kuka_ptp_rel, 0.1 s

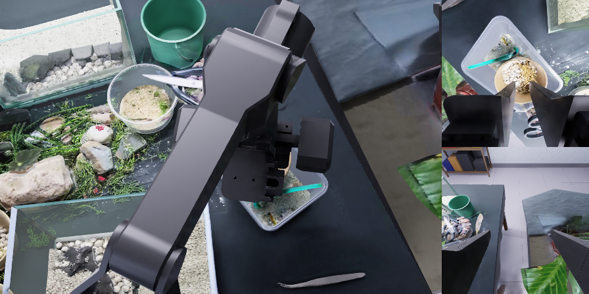R joints 1 70 73 -43 1 1, 355 -307 280, 77 0 -64, -1 -100 0, 86. L joints -46 135 131 -80 2 163, 330 -40 109, 5 -11 -99, 49 87 -7, 19. Camera 90 96 718, 40 -15 -91, -35 -94 0

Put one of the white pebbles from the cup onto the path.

R: GRIP(86.0)
L: PTP_REL {A1 -0.05, A2 0.34, A3 0.34, A4 0.05, A5 0.09, A6 0.05}
L: GRIP(19.0)
